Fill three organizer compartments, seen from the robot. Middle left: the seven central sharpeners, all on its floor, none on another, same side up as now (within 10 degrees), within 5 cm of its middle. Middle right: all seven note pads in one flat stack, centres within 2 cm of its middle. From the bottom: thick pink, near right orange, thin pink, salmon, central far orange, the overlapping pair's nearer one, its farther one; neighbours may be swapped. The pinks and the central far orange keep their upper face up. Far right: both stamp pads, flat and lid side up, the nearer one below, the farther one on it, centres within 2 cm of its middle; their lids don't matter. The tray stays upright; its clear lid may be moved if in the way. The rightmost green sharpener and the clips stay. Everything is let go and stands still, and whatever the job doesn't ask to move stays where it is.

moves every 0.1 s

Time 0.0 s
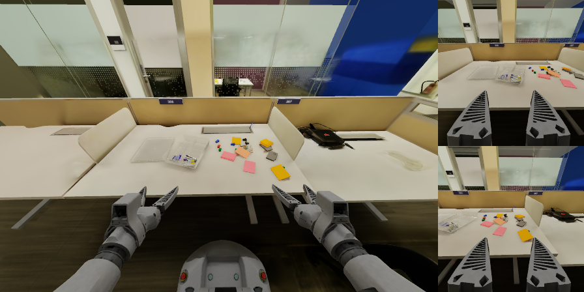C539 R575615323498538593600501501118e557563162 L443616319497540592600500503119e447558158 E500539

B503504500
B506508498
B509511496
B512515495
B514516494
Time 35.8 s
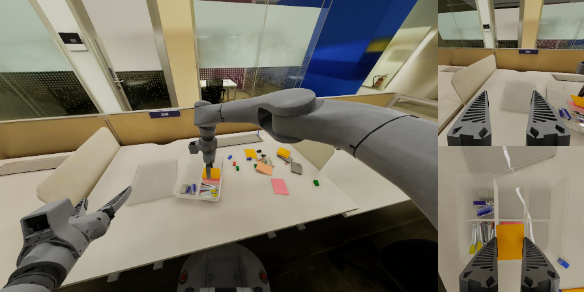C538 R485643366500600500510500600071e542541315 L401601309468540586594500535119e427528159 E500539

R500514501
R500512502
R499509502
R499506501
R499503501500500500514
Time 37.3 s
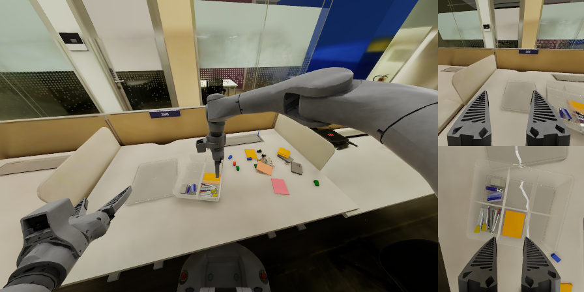C538 R497636364500600499490501600076e559531319 L401601309468540586594500535119e427528159 E500539

R539495498501485500506
R537496497500485501500
R537496497500485501506
R536496497500485501505
R536496496500485500500
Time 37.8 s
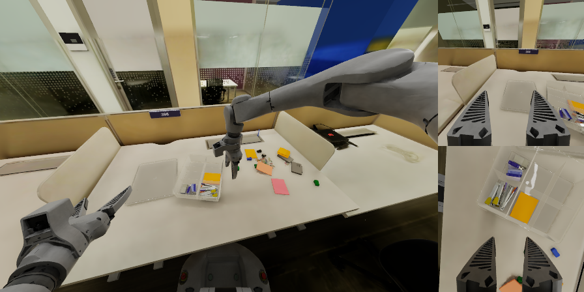C538 R516636361500600499464501593083e580524317 L401601309468540586594500535119e427528159 E500539

R536496496500485500500
R535496496500485501500
R536496496500485501500
R536496496500485501500
R535496496500485501500
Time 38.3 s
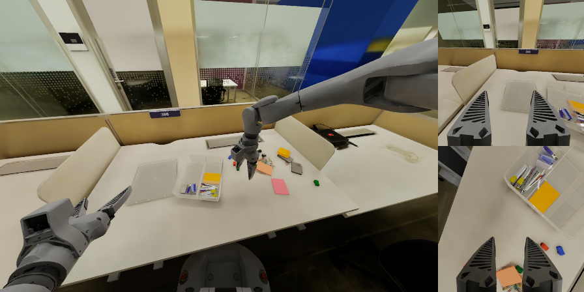C538 R534636359500600499440501580083e596519311 L401601309468540586594500535119e427528159 E500539

R535496495500485501500
R535496495500485501500
R535496495501485501500
R535497496501485500500
R534497496500485501500
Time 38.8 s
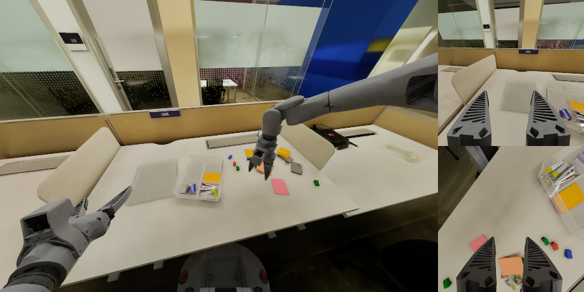C538 R553636356501600499421501561083e608518302 L401601309468540586594500535119e427528159 E500539

R534497496500485501500
R536497498501486501500
R535497498501486501500
R535499498500486501500
R535500497500486501500
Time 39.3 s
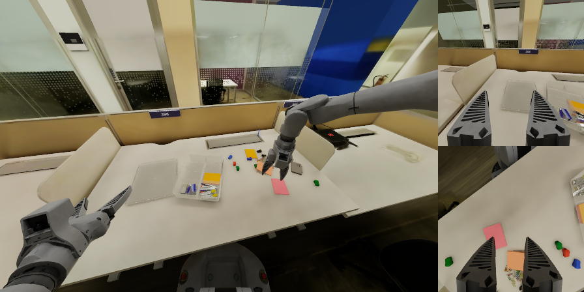C538 R571636354501600499407501538083e616518294 L401601309468540586594500535119e427528159 E500539

R532503497500486501500
R527504498500488501500
R521505498500491501500
R515508497500493501500
R510510497500494501500
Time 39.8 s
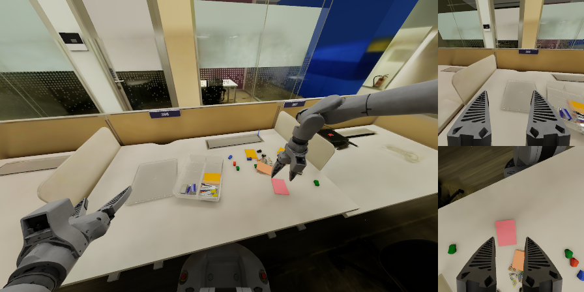C538 R583639353500600500402500520083e620520290 L401601309468540586594500535119e427528159 E500539

R507510498500495500500
R505509499500496500500
R504507499500496501500e501509499
R502505500500497501500e501508499
R502505499500498501500
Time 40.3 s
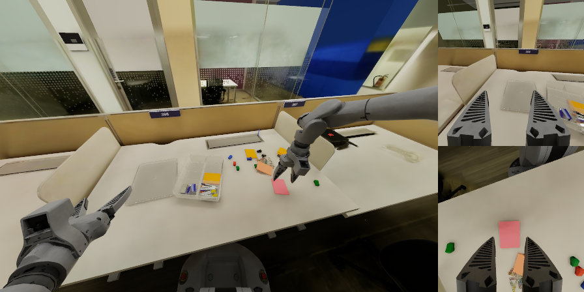C538 R586643352501600500401501513083e620523290 L401601309468540586594500535119e427528159 E500539

R502504500500498500500
R502503501500498501500
R501502501500497501500
hold
R498500502
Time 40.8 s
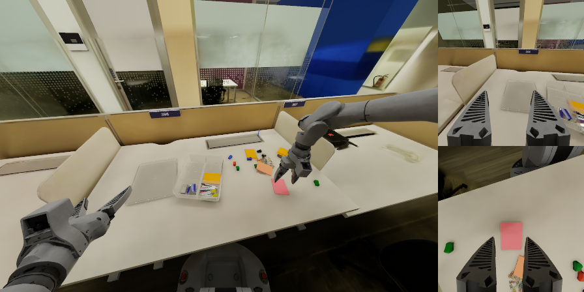C538 R587645351500600499401501510083e620524290 L401601309468540586594500535119e427528159 E500539

R498499503
R498499502
R498498502
R498498502
R498499502
hold
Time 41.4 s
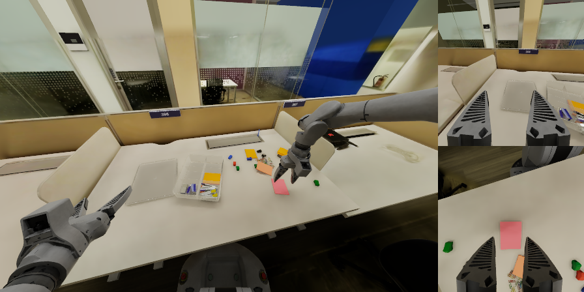C538 R587645352500600499401500510083e620525290 L401601309468540586594500535119e427528159 E500539

hold
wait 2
R500511502
R499523504
R499519502
R500517500
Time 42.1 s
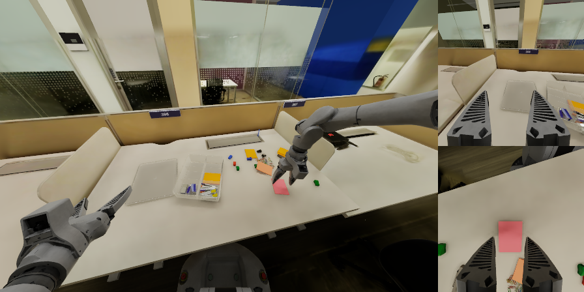C538 R587651353500600499400500510083e618527292 L401601309468540586594500535119e427528159 E500539

R500517501
R500515500
R500511500
R500508500
R500506500
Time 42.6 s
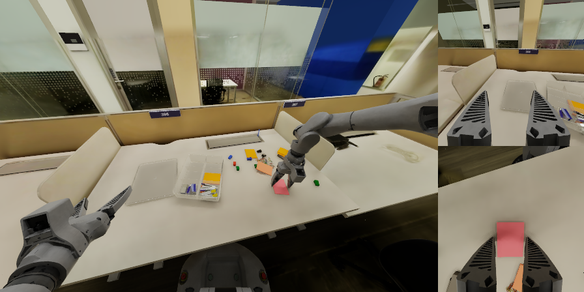C538 R587656353500600499400500510083e617530293 L401601309468540586594500535119e427528159 E500539

R500504501
R500502501
R500502501
hold
hold
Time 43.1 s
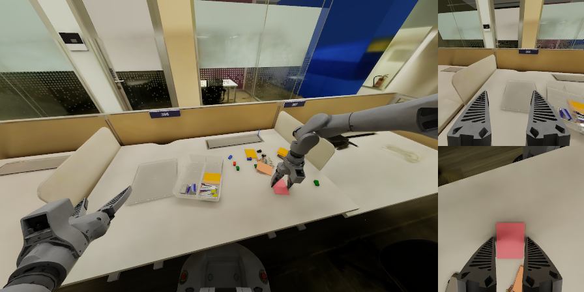C538 R587657353500600499400500510083e617530293 L401601309468540586594500535119e427528159 E500539

R500500502501500500495
R500500502501500500495
R499500500500500500495
R499500500500500500495
R499500500500500500495
